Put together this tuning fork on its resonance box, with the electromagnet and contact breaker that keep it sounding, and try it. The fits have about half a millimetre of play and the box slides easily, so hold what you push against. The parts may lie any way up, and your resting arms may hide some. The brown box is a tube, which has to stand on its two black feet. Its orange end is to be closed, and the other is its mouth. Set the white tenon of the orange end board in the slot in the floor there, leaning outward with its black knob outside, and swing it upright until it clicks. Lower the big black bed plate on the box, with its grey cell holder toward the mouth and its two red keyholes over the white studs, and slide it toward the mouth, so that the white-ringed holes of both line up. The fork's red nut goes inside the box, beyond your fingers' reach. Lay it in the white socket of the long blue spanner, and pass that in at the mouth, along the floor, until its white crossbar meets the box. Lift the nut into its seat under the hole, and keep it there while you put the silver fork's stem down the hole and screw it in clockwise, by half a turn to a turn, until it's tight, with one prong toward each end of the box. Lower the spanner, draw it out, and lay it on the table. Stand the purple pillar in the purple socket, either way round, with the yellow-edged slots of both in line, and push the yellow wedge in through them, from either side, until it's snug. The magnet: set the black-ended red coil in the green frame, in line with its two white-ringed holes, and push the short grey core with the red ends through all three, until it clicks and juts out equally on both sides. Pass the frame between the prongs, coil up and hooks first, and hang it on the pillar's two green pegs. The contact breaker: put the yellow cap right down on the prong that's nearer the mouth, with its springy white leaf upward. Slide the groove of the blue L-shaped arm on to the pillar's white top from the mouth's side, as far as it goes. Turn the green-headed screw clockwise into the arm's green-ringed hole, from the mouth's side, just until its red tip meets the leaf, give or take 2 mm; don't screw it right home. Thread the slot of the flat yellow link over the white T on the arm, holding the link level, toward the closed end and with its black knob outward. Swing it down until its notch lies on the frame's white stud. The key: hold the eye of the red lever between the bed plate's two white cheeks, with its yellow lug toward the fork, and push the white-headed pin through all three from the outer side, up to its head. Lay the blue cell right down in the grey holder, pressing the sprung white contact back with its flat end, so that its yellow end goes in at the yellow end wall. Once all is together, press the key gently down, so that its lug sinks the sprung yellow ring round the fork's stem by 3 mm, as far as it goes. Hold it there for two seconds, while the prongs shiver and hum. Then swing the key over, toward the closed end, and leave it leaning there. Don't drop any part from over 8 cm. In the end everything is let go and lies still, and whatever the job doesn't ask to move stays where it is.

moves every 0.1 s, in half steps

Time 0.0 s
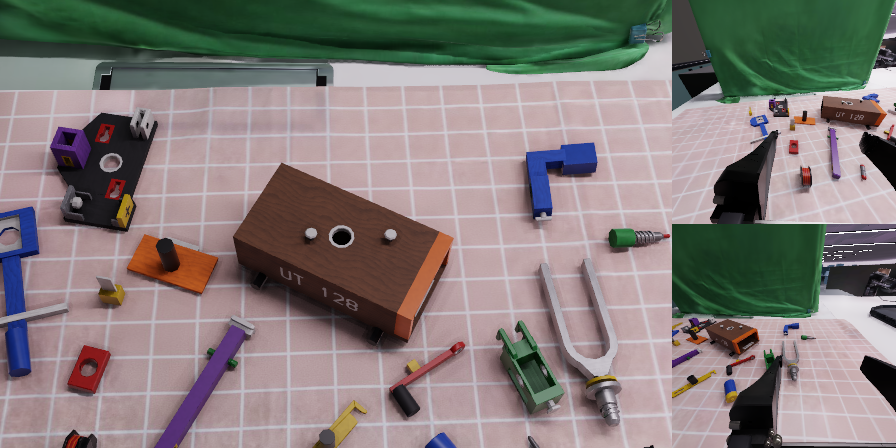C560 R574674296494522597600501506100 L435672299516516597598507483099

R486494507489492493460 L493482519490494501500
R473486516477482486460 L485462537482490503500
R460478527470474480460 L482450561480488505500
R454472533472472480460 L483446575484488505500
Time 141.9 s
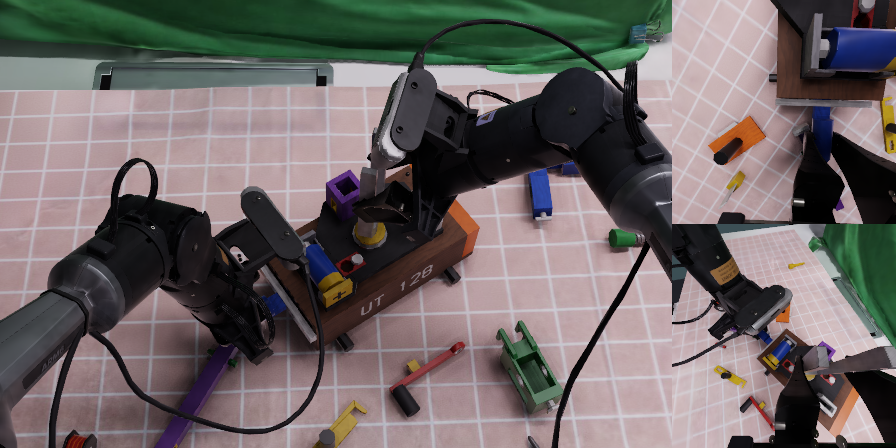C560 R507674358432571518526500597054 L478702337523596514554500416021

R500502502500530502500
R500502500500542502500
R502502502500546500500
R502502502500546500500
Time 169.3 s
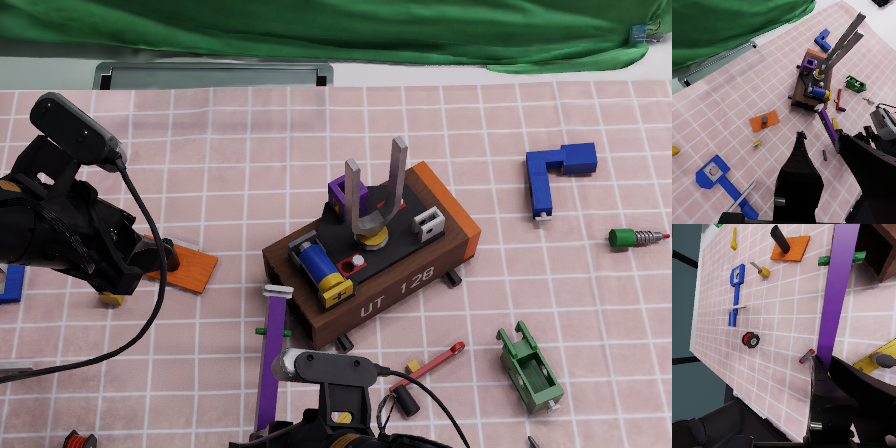C560 R483703306444576533583554515017 L461660337553578534569485429040

R515470511531486516490 L586492502501530484500
R515462519535488515490 L588494500503530484500
R518456525539490517490 L590494497505530484500
R512460523533492514490 L572496499505524486500
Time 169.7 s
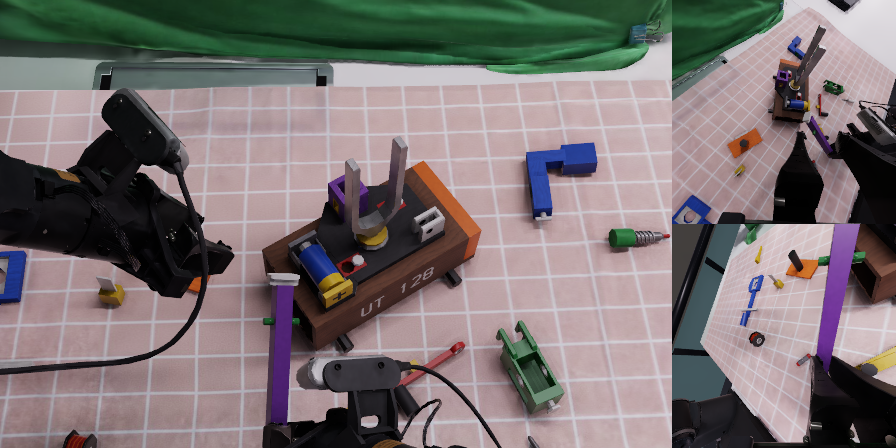C560 R486699307436565541577557530017 L475660336563573525555480419040

R510454527535492513490 L544494503505514490500
R510446533541494515490 L521494507504506494500
R513436545547496517490 L511494509
R512430549551498514490 L509496509
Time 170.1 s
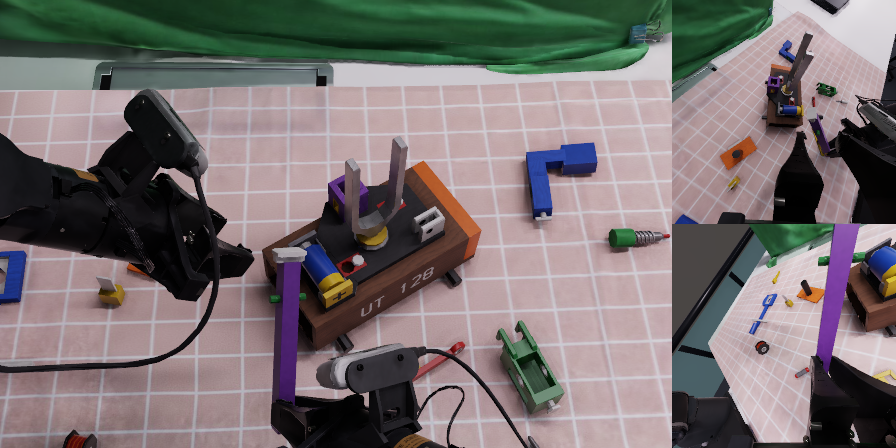C560 R488693312430551550571554544017 L478660336566572523551480416040

R510428557551500514490 L509498507
R509428562551504512490 L509496507
R507432566549506510490 L507496508
R505446564545508507490 L502498506
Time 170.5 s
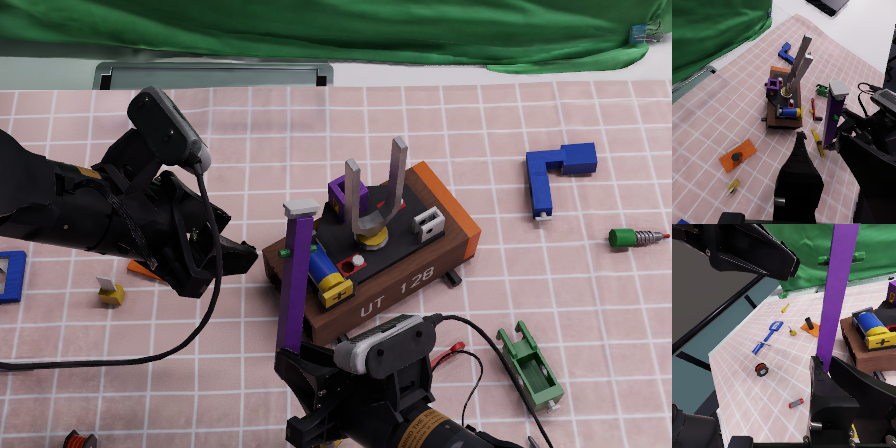C560 R489683321428532561569546557017 L479660337567571523550480416040

R502460554534506504490
R494468551528506504490
R489476545524506502490
R487482541520504503490
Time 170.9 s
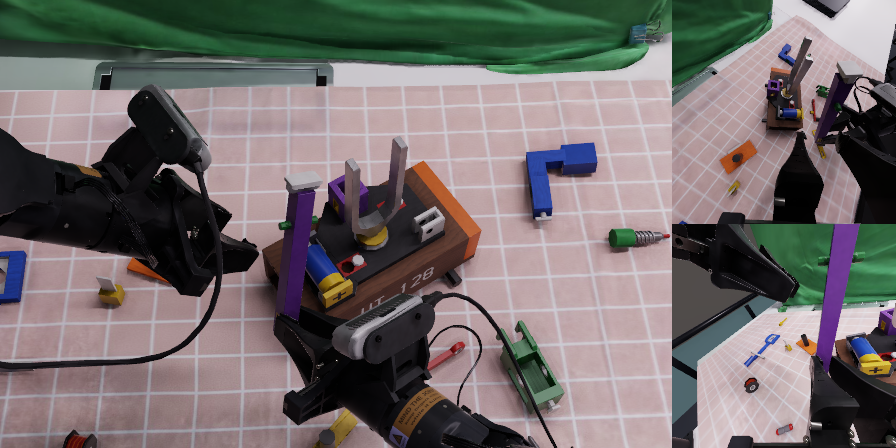C560 R488680328429523567570538561017 L479660337567570523550480416040

R489486537518504503490
R490486533516504503490
R492484529514504503490
R494484527514504503490
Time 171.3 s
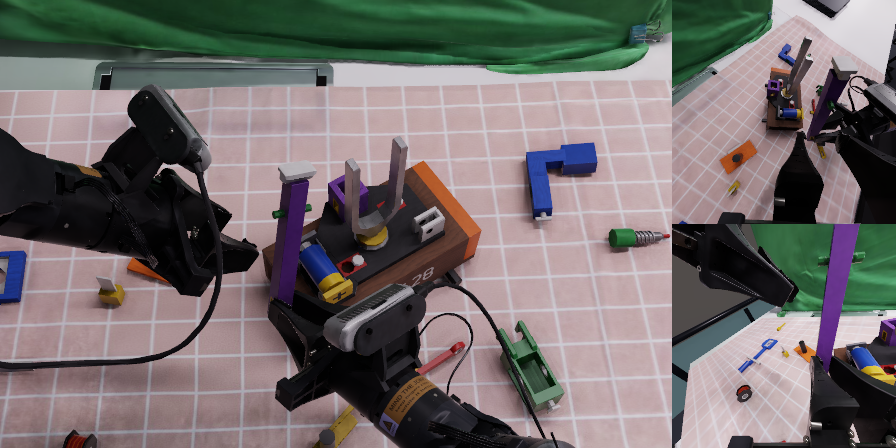C560 R487680331430519569570535562017 L479660337567570523550480416040

R494484529512504503490
R494486527512504503490
R495486520510502501490
R497486514508502501490
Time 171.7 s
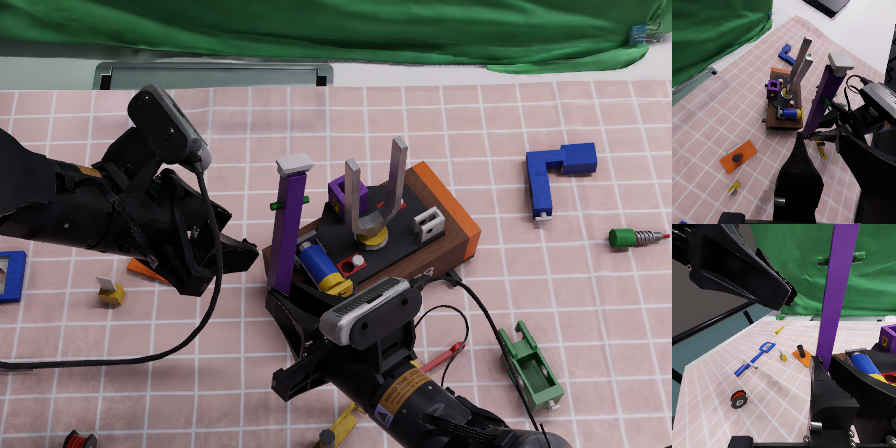C560 R486680334431517570571533562017 L479660337567570523550480416040

R499486512506502502490
R499486510506502502490
R497486510506502502490
R497486510506502502490
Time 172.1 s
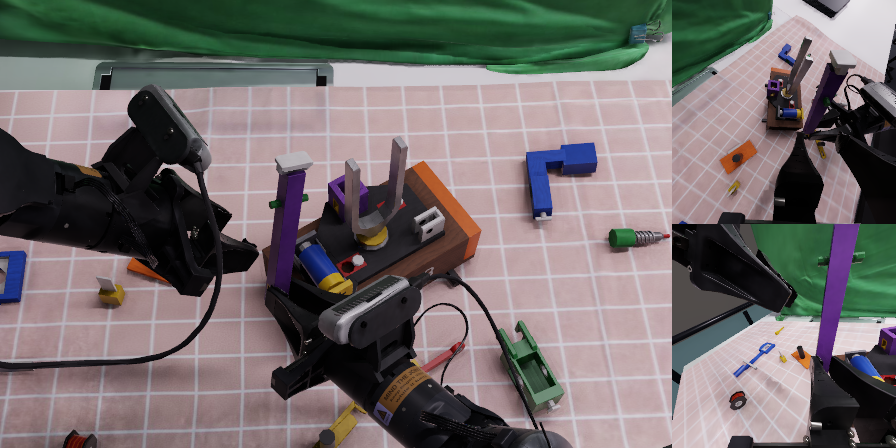C560 R486680335431516570571532563017 L479660337567570523550480416040

R499490508
R500494506
hold
hold
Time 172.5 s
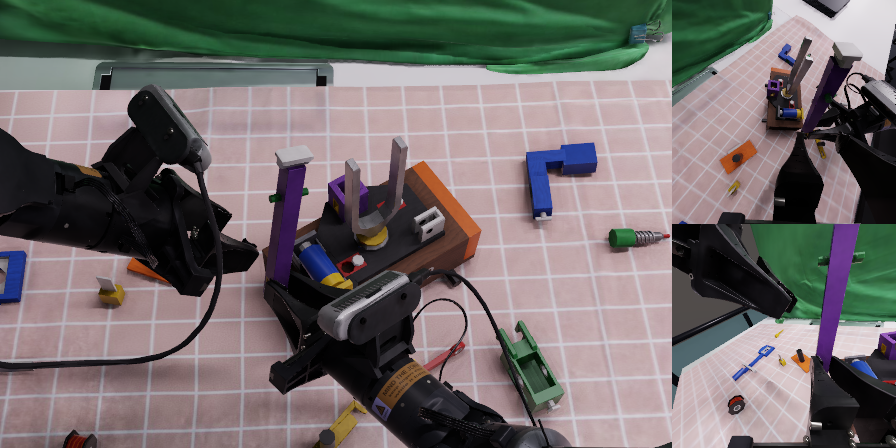C560 R486679336431514571571532563017 L479660337567570523550480416040

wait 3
L514512503500508498500
L525524506500514496500
L529528508500518496500
L527522506502512496500
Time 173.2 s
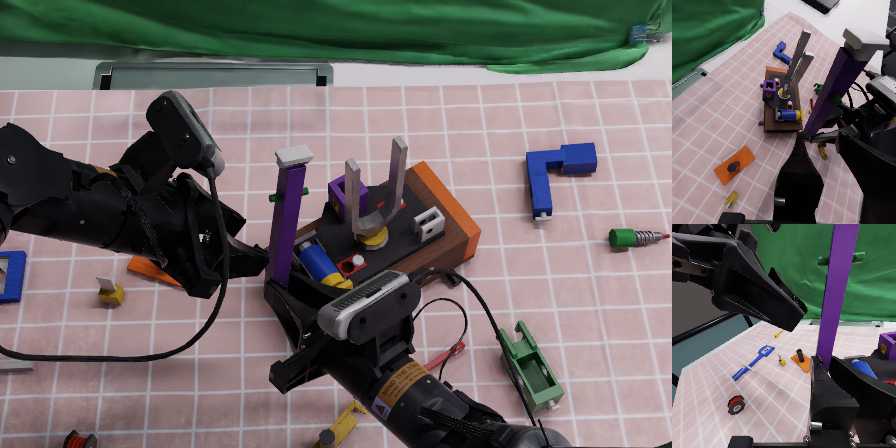C560 R486679336431514571571531563017 L481664338569570518545478413040

L523514506502508498500
L516504505
L514504503
L514504503
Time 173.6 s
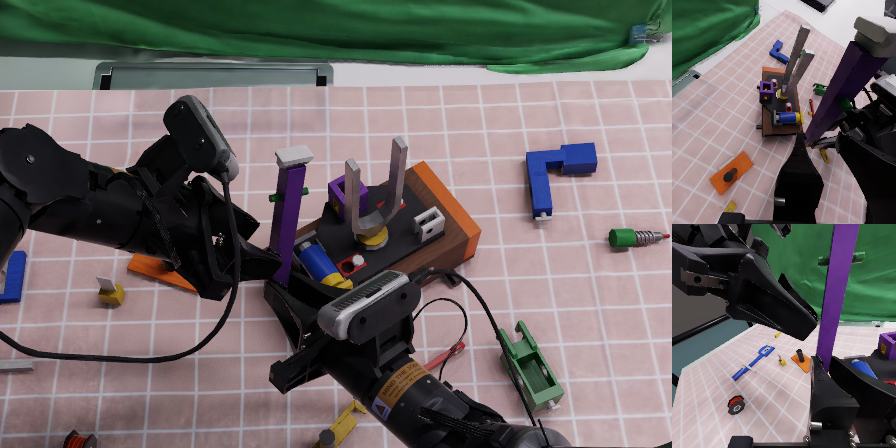C560 R486679336431514571571531563017 L484666338570569517543478412040

L514504503
L514506503
L514510503
L514510503
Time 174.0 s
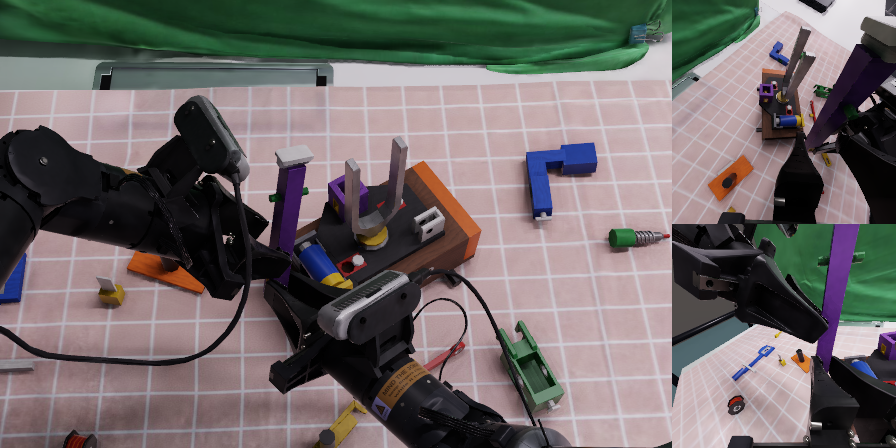C560 R486679336431514571571531563017 L486667339570569517542479412040

L510508501
L506504500
L504502498
L504500498
L504500498
hold
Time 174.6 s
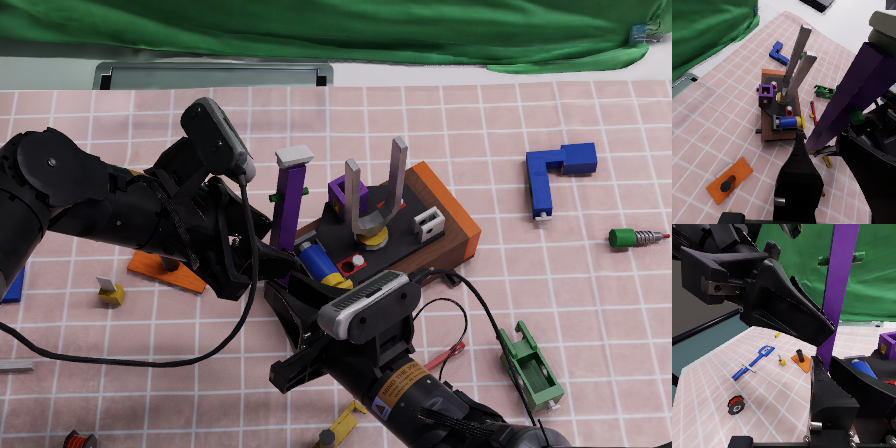C560 R486679336431514571571531563017 L487668339570569517542479412040

hold
hold
L500500500500498500460
L500500500500498500460
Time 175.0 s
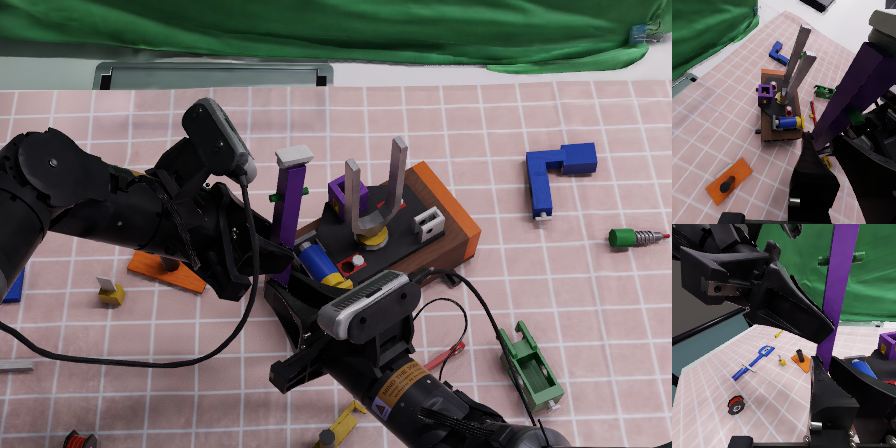C560 R486679336431514571571531563017 L487668339570569517542479412021

L500500500500498500476
L498500500500500500485
L498500500500500500485
L498500500500500500485
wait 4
R500500498500500500516
R500500498500500500516
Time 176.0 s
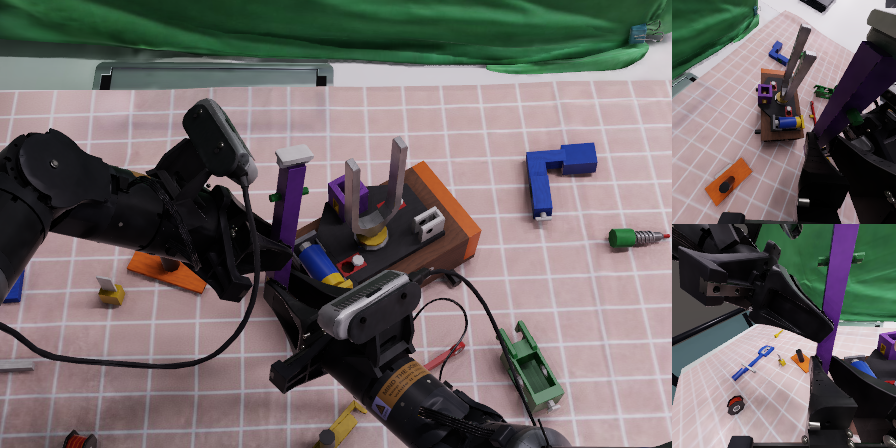C560 R486679336431514571571531563025 L487668339570569517542479412016

R500500498500500500512
hold
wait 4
R507500491 L510488527508492495490
R515500483 L518478557513486491490
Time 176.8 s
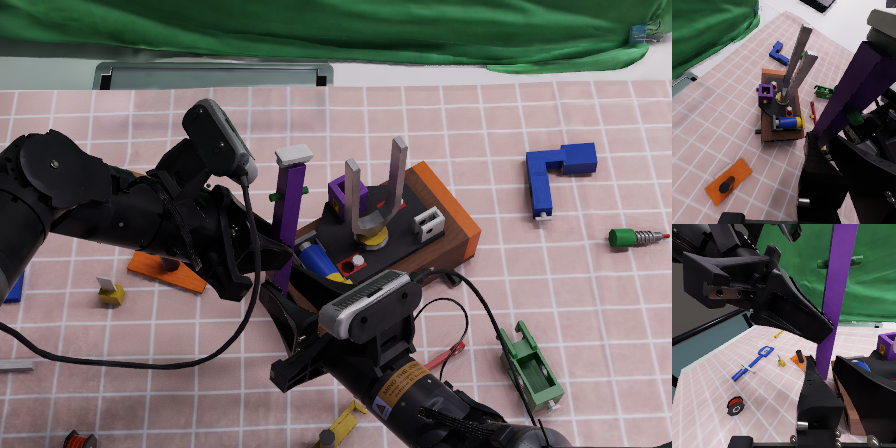C560 R487678336431514571571532562031 L487668341571568519543479412016

R517500481 L516478561515486491490
R520498478 L523484570519484489490
R520498474 L530494576523484488490
R518498477 L529496570521486490490
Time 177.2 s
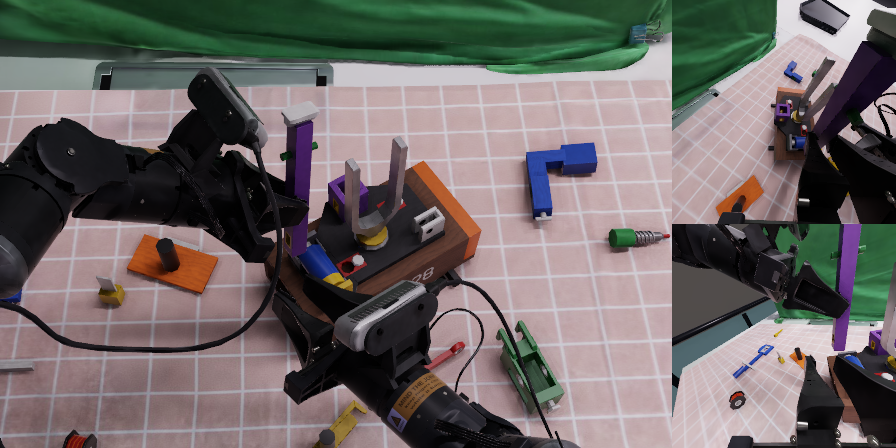C560 R490678333432514572572531562031 L491667351572562531550484415016

R518498477 L531498566523490492490
R516498477 L530496556524494494490
R516498479 L532496550522496494490
R513500481 L525494540518496495490
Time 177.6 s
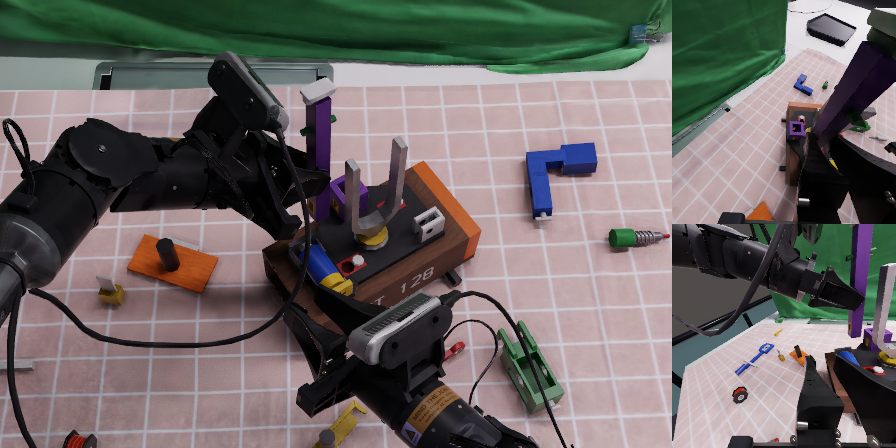C560 R492677330432514572572531562031 L495668360573556540553491416016

R509500487 L522494532516496497490
R505500492 L522492526516498499490
R503500492 L522492522514500499490
R502502494 L520492521512500499490
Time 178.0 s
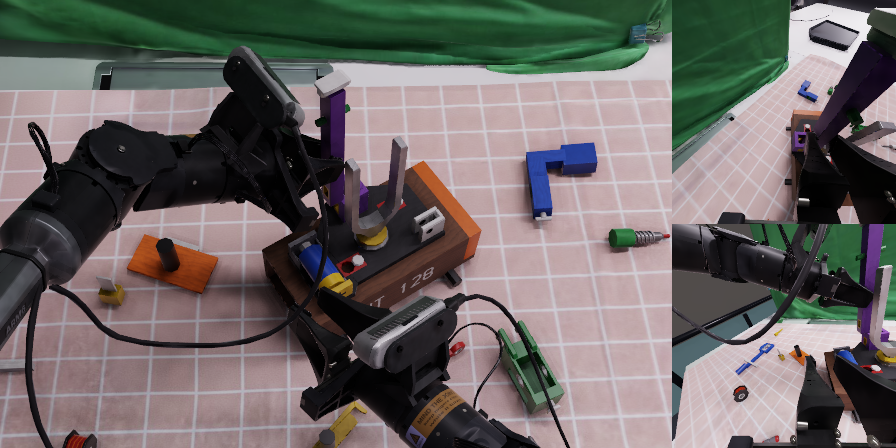C560 R493677330432514572572531562031 L498669363573553544553496416016

R502502494 L515494519512500499490
R502502494 L515494517512500499490
R502502494 L515494517512500499490
R500500496 L513492513508500499490
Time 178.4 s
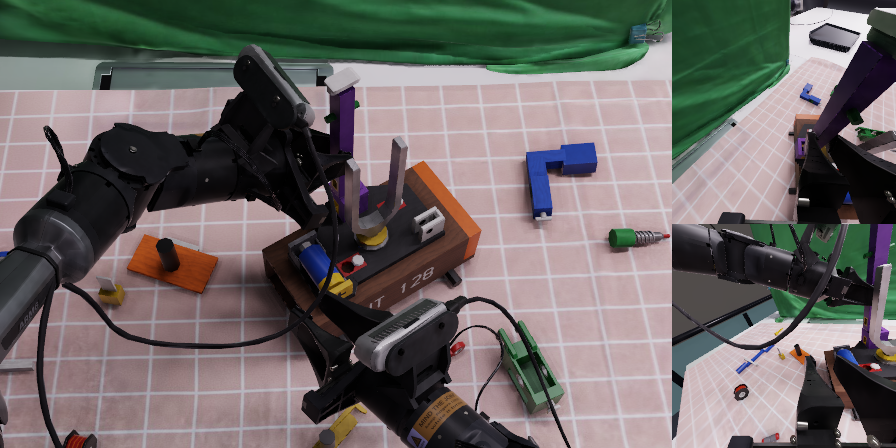C560 R493677329431514571572531562031 L500670365573550546553499415016

L509492509
L505490508
L504490506
L504490506
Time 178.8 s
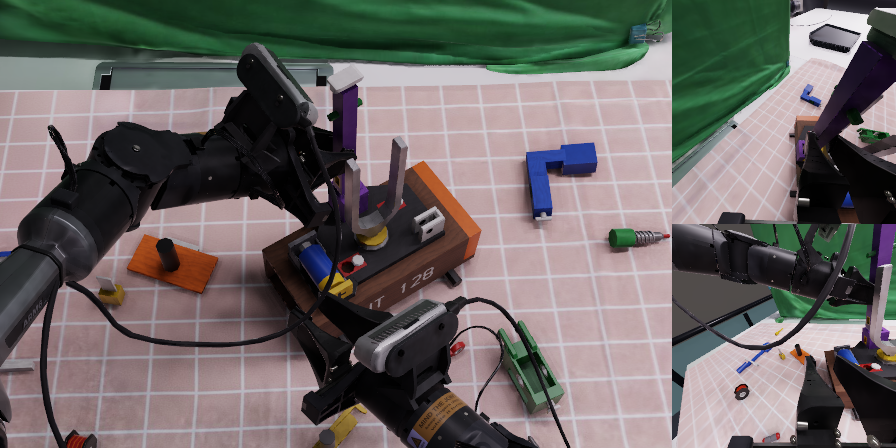C560 R493677329431514571571531563031 L501669366573550546553500415016

L504492504
L502494504
L502496502
hold
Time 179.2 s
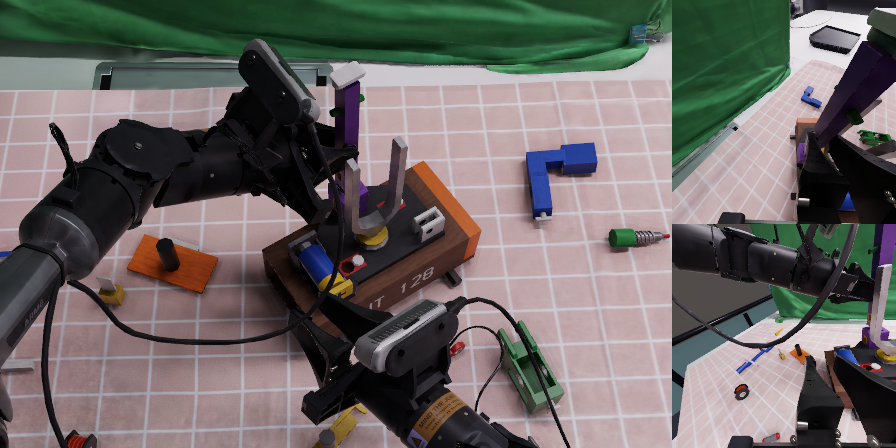C560 R493677329431514571571531562031 L501668366573549547553501415016

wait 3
L502506498
L504510496498502500490
L502510496
L502508496
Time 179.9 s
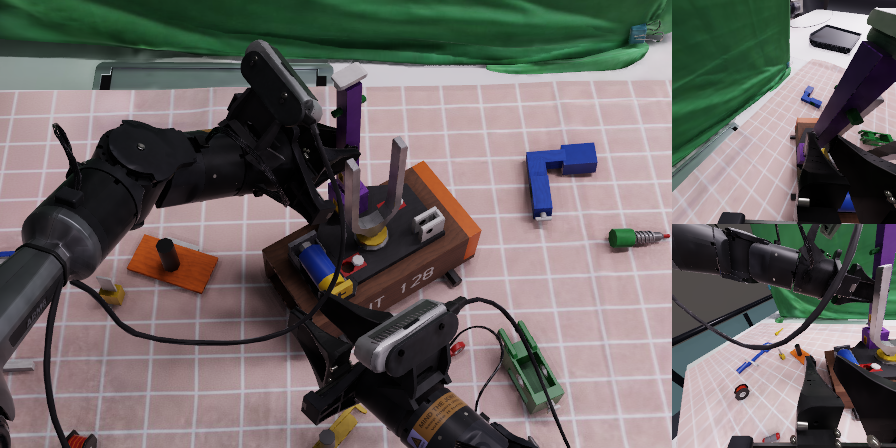C560 R493677329431514571571531562031 L502669366573550547553501415016

L502506496
L500504496
L502504496
L502504496
L500504496
L500504498
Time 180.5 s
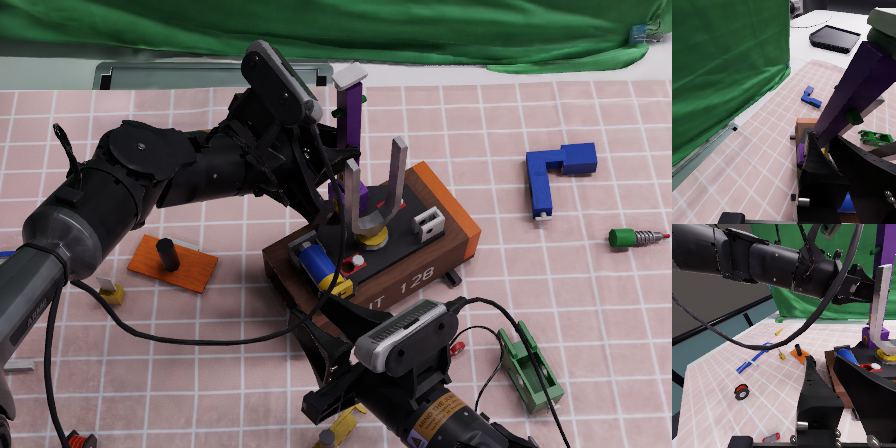C560 R493677329431514571571531562031 L502669366573549547553501415016

L500504498
hold
hold
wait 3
L500502500500500500508
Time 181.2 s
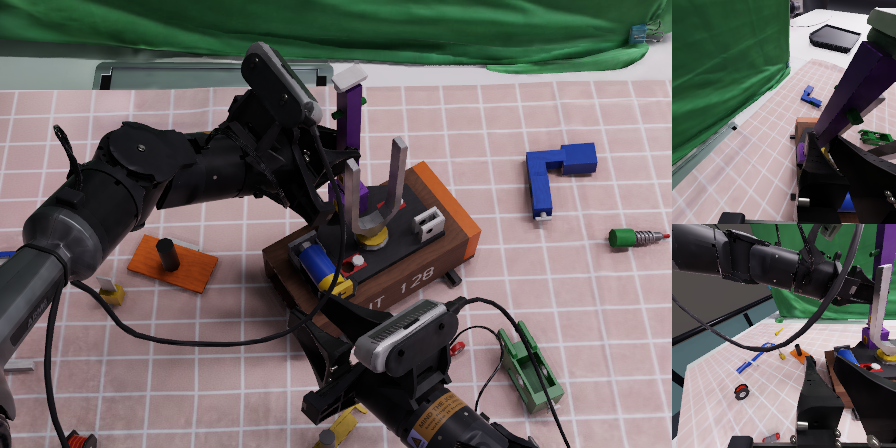C560 R493677329431514571571531562031 L502669366573550546553501415016

L502502498
L500504500
hold
L500504500
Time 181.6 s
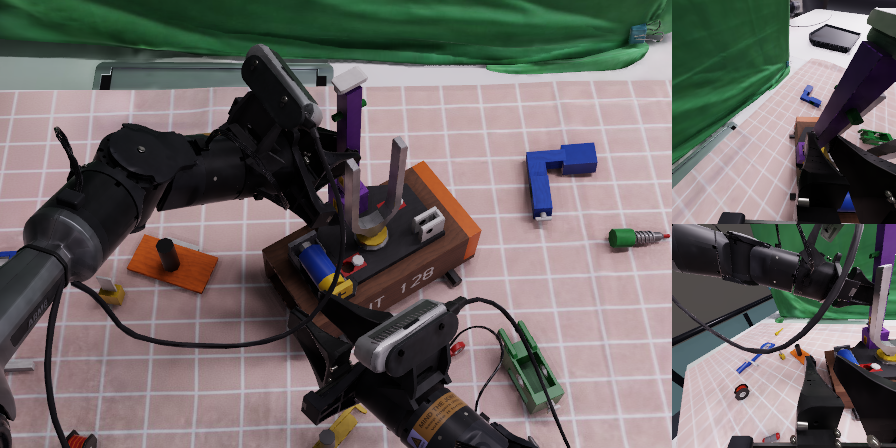C560 R493677329431514571571531562031 L502670366573550546553501415016

L500508500
L500510502
L500510502
L500508500
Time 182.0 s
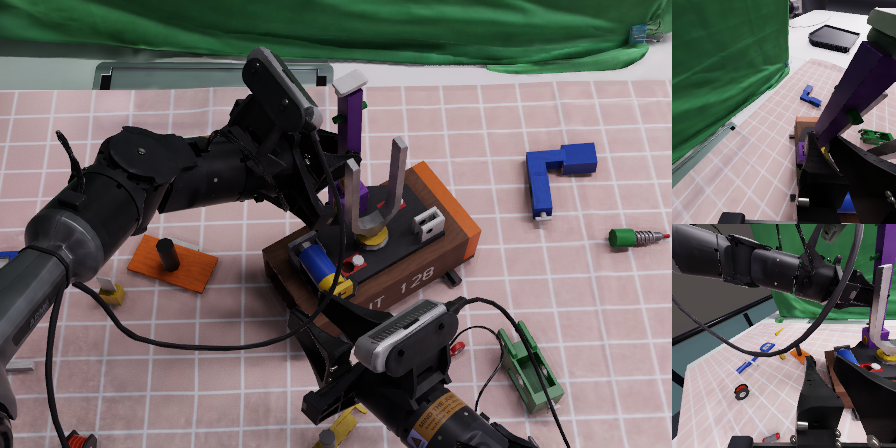C560 R493677329431514571571531562031 L502671366574549546553501415016

L500508500
L500506500
L500504500
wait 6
L500508500
L500514500
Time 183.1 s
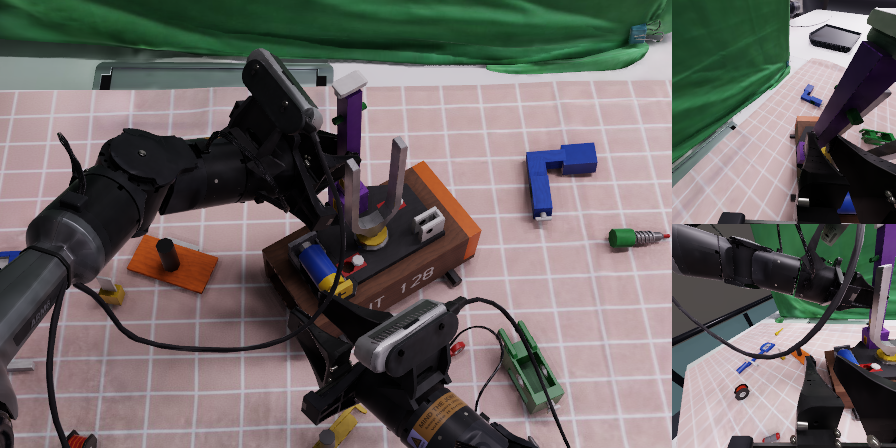C560 R493677329431514571571531562031 L502671366574549547553501415016

L498514500
L498518500
L498518502
L498510502
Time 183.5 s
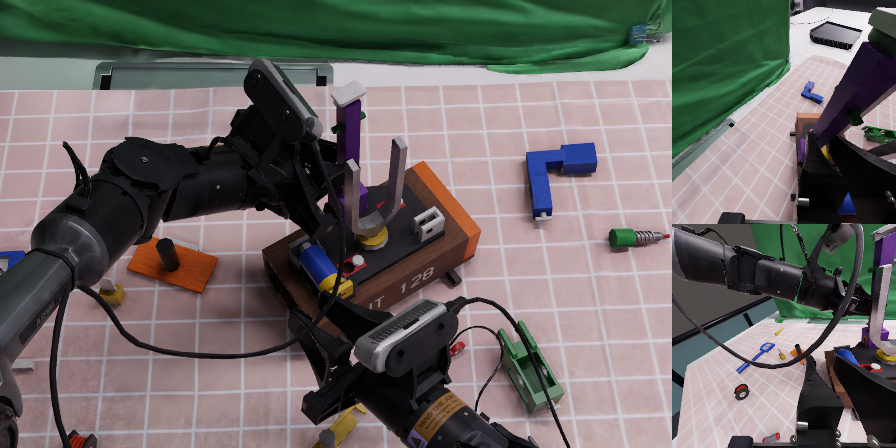C560 R493677329431514571571531562031 L502675366573550546553501415016

L498508502
L498510504
L498506504
L498508504
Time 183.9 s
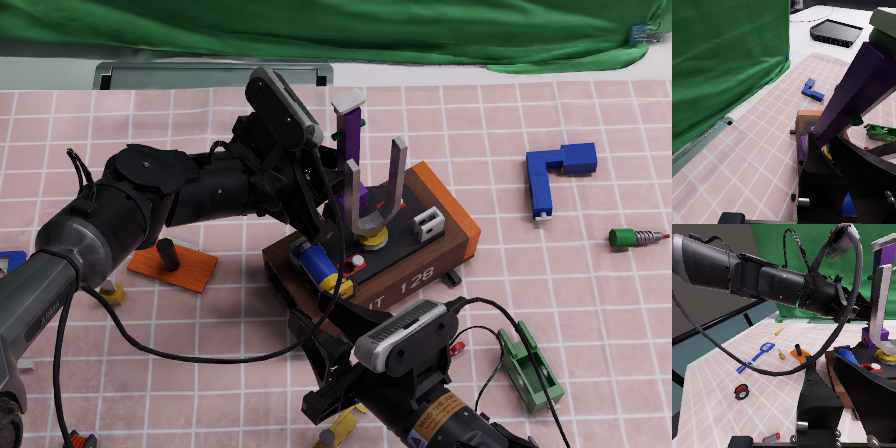C560 R493677329431514571571531562031 L502677366573550546553501415016

L496508504
L496504504
L496506504
L496508504
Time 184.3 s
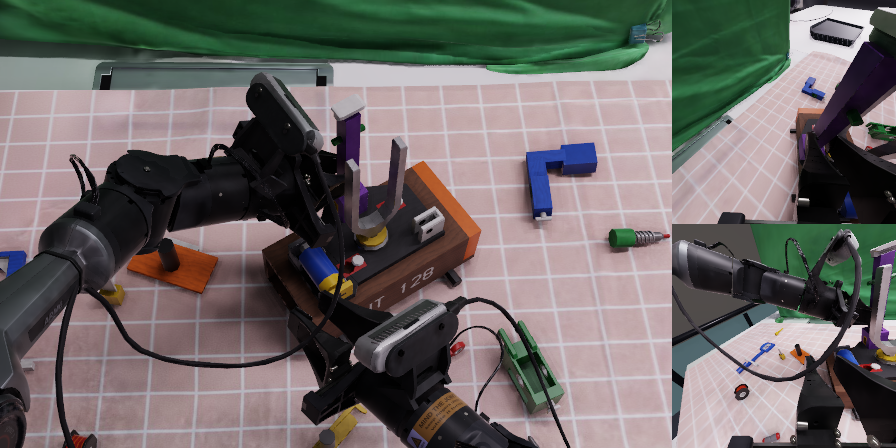C560 R493677329431514571571531562031 L502679366573550546553501415016

L496504504
L498504504
L498502504
L496502504
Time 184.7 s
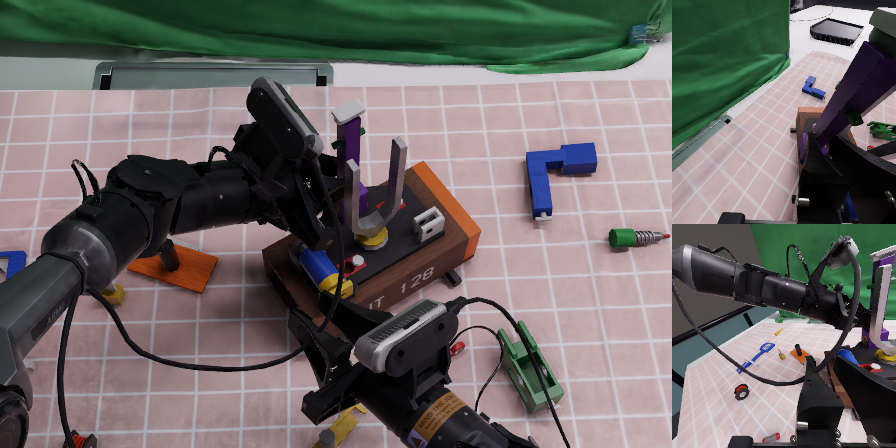C560 R493677329431514571571531562031 L502680366573550546553501415016

L496506504
L496506504
L496504504
L496504504
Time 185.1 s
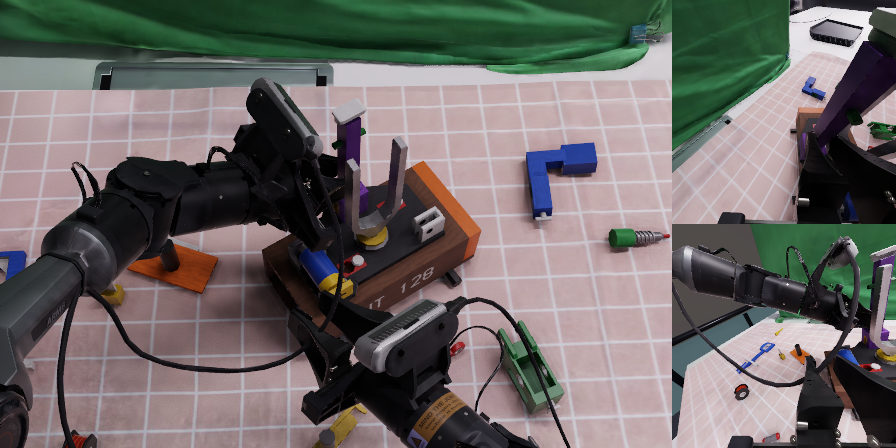C560 R493677329431514571571531562031 L502680366574549546553501415016

L496504504
L498504502
L498504502
L498504502
L500504500
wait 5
L500502500500500500514
L500502500500500500507
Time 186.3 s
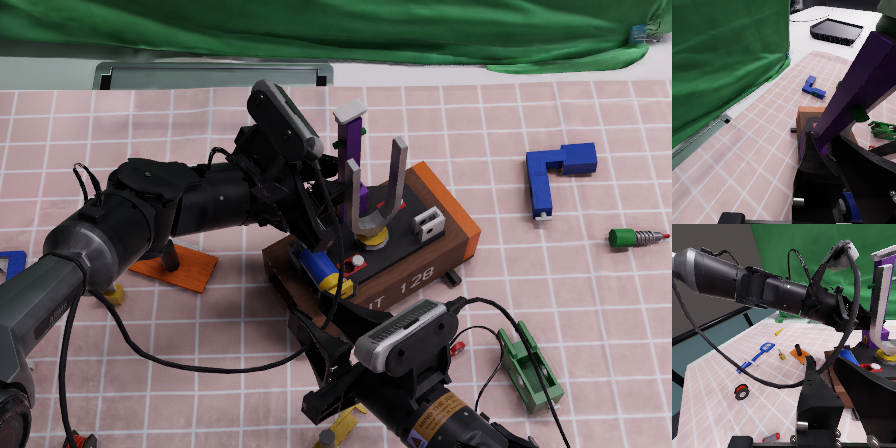C560 R493677329431514571571531562031 L502682366574550546553500415024

hold
L500482500
L502480500
L502482500
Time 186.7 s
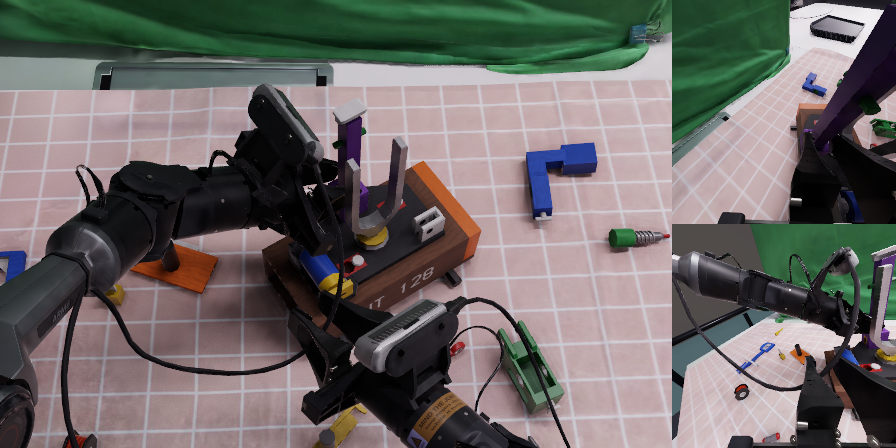C560 R493677329431514571571531562031 L502683366573550546553500415024

L502484500
L500488500
L500492500
hold
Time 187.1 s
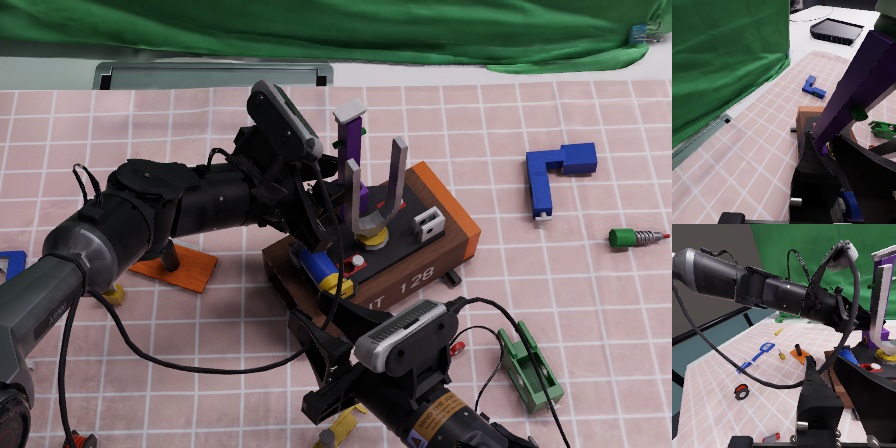C560 R493677329431514571571531562031 L502681366574550546553501415024

hold
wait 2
L500500500500500500505
L500500500500500500505
hold
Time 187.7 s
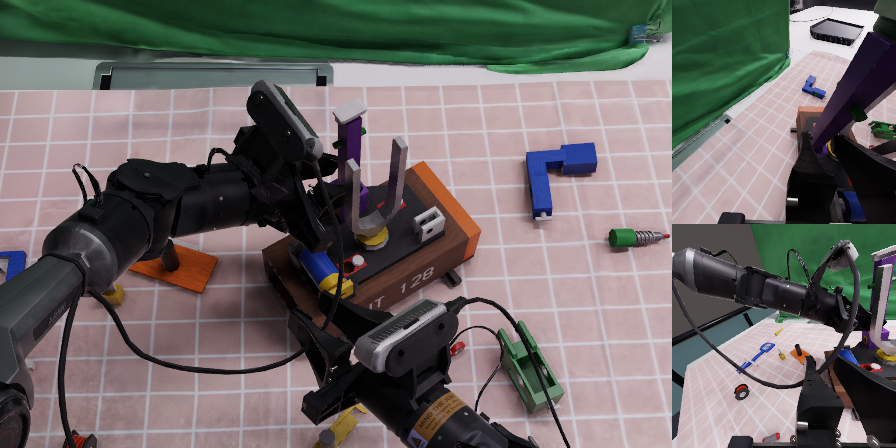C560 R493677329431514571571531562031 L502681366574549546553501415028

hold
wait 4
L490494495
L479488489
L469482482
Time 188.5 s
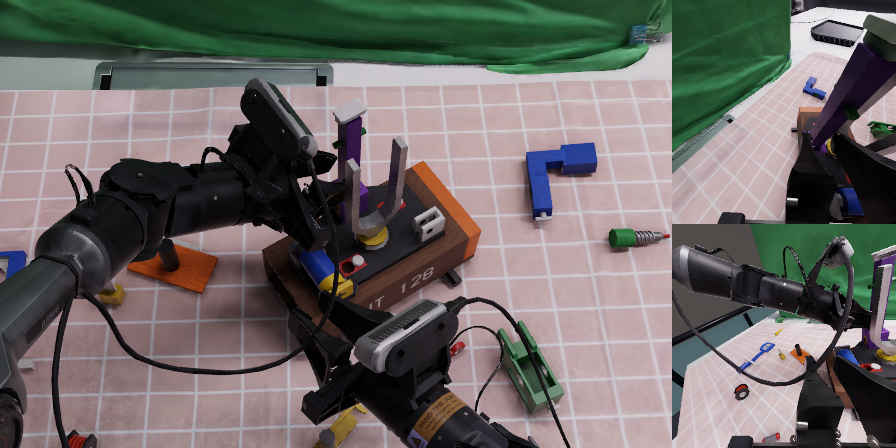C560 R493677329431514571571531562031 L500679366573549547554501416028

L462482475
L445494484492494505500
L429506495486486507500
L428514503484484507500
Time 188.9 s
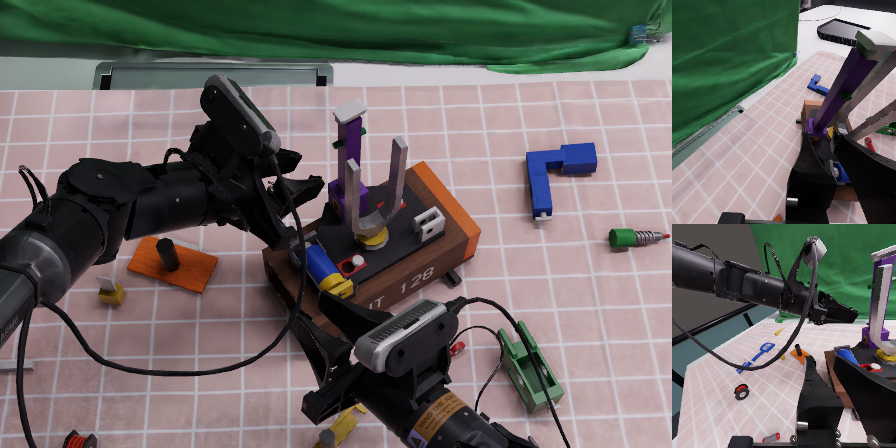C560 R493677329431514571571531562031 L491677364570552550558500419028

L425522512482480507500
L421526518483478509500
L425526518485478509500
L421526520485476509500
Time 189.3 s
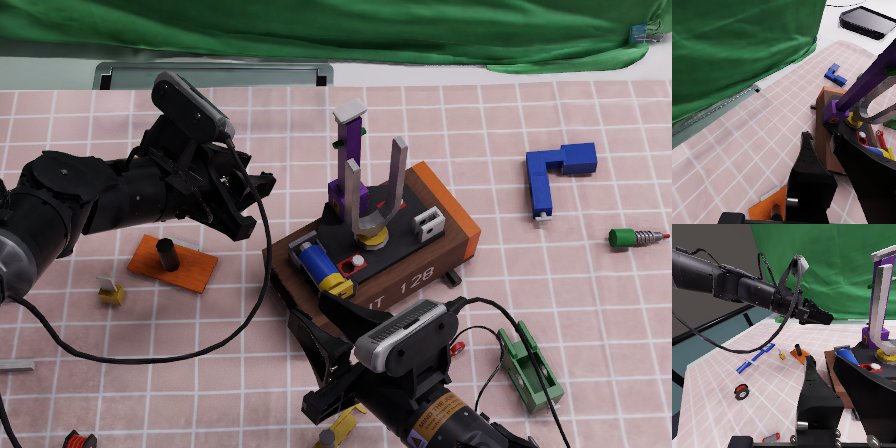C560 R493677329431514571571531562031 L479680367562559552568495426028

L420522524487474509500
L424520524489474509500
L420518528489472509500
L416520528489472509500
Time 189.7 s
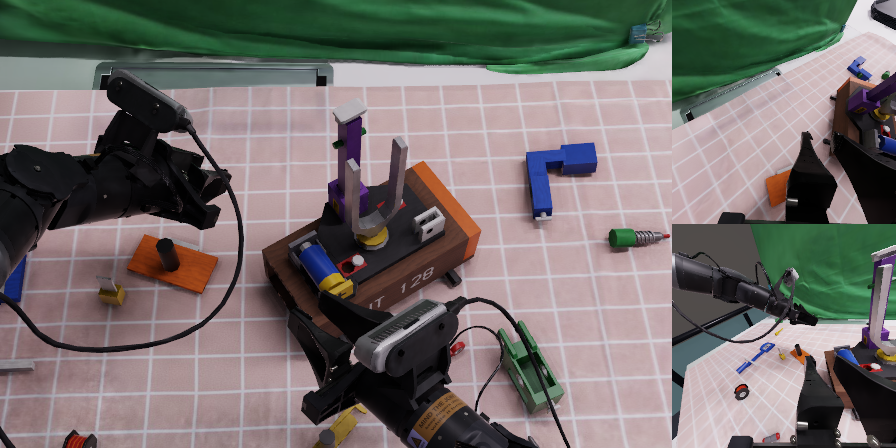C560 R493677329431514571571531562031 L466683370551565555578492438028

L422520526491474509500
L418526524491472509500
L416530524489470509500
L420528524490472507500
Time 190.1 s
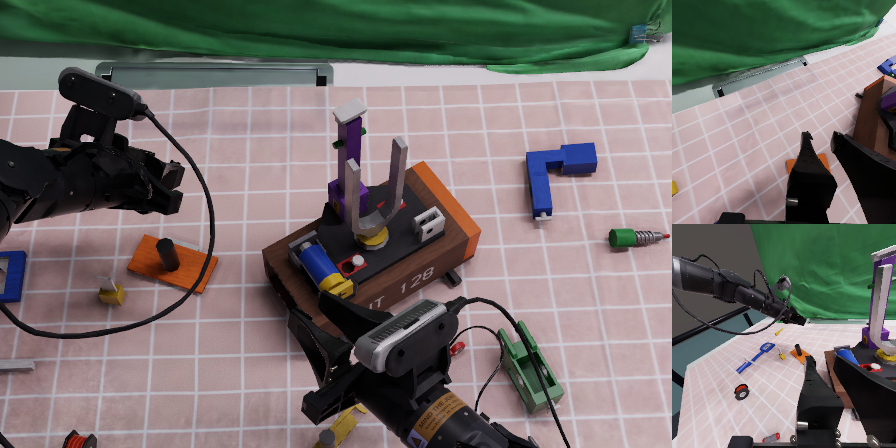C560 R493677329431514571571531562031 L454686372540571558587491451028

L415528522490472507500
L411530521490470507500
L415528518490472507500
L413530516491470509500
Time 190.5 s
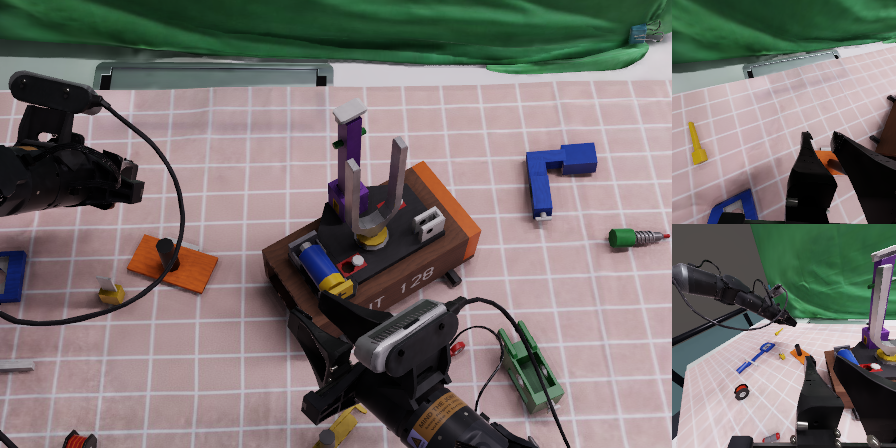C560 R493677329431514571571531562031 L441690375529575560594491466028

L411530517491470509500
L413530514493472509500
L411530513493472509500
L409530511492470507500
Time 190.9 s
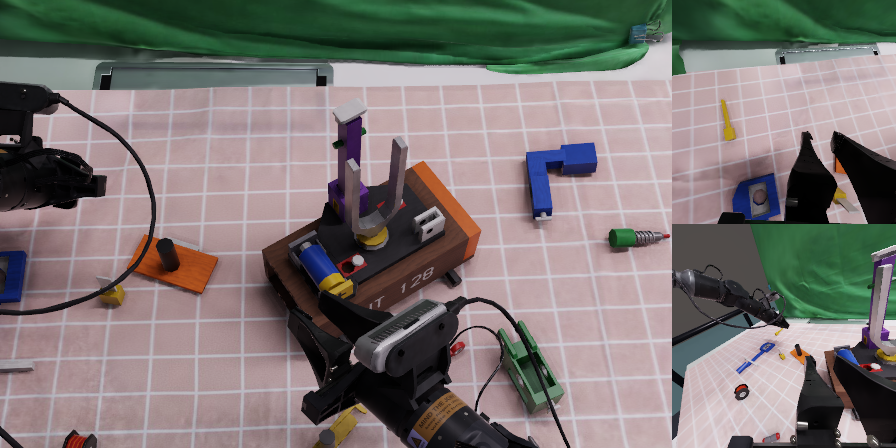C560 R493677329431514571571531562031 L427694376516579559598493482028

L410528509492470507500
L410528507495470508500
L410528505495472508500
L414526504497474508500
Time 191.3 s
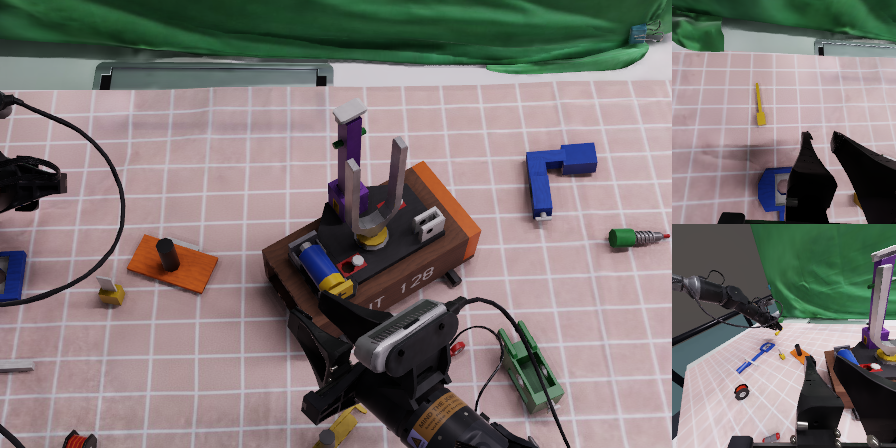C560 R493677329431514571571531562031 L414698375504582557600496499028

L436520505498480506500
L446516504500484506500
L452514505500486506500
L452512505500486506500
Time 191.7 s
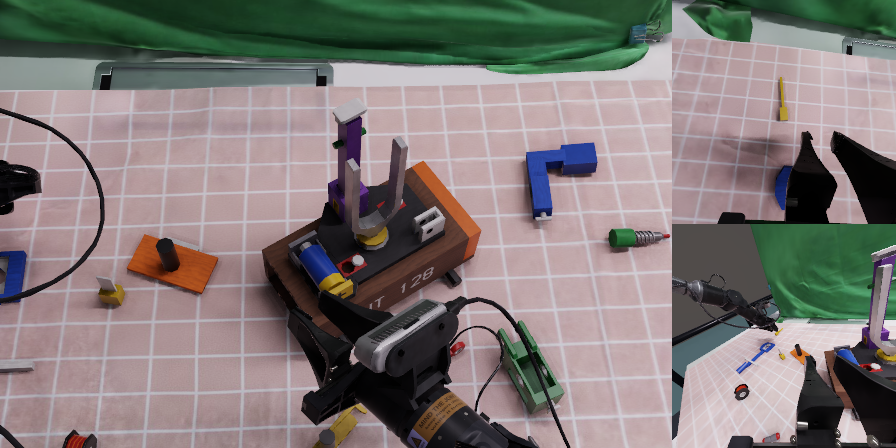C560 R493677329431514571571531562031 L406700375497583556600497509028

L456512505500488504500
L462510505500490504500
L468508506500492504500
L472508506500494504500
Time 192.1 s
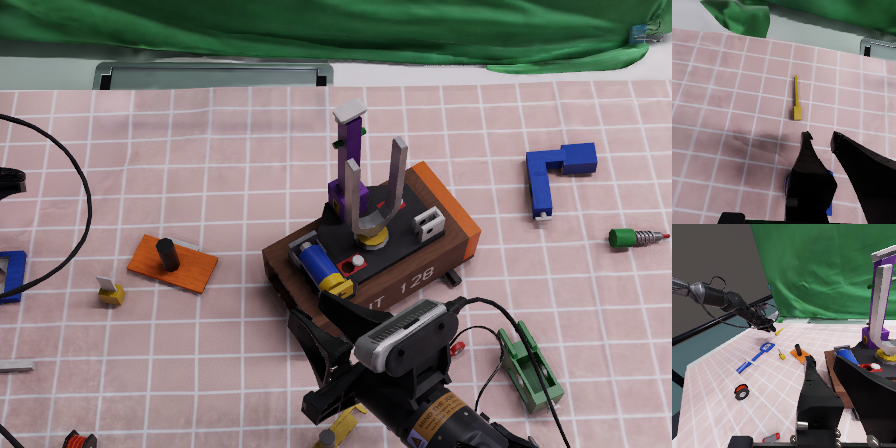C560 R493677329431514571571531562031 L401701375494583555599498515028

L472508506500494506500
L472508504500494504500
L474508506502494504500
L480506505
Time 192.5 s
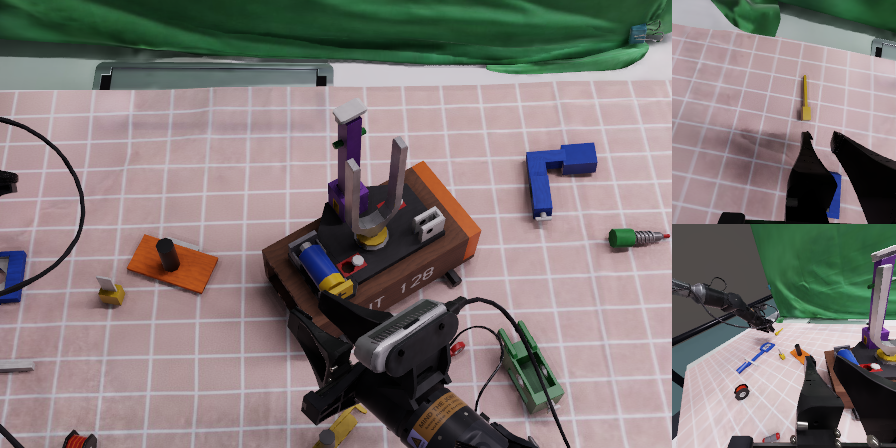C560 R493677329431514571571531562031 L398702374491583555598499518028

L486506507
L490506505
L490506505
L492508505
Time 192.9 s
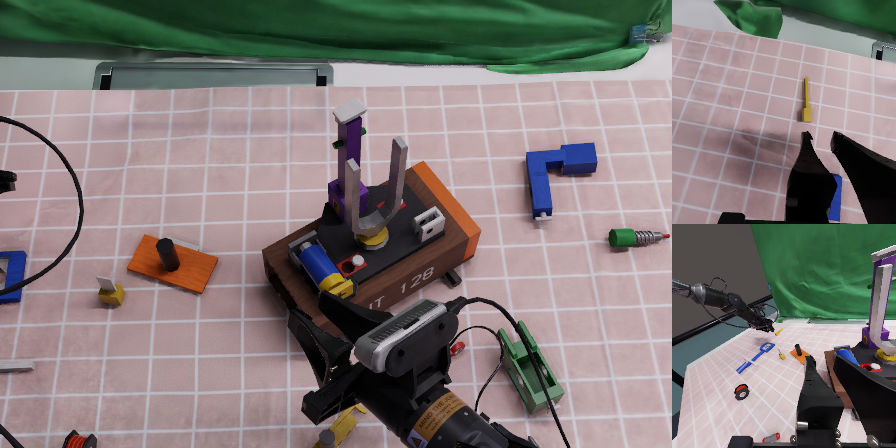C560 R493677329431514571571531562031 L398702375490583555598499518028

L492506505
L492506503
L494502502
L496500502
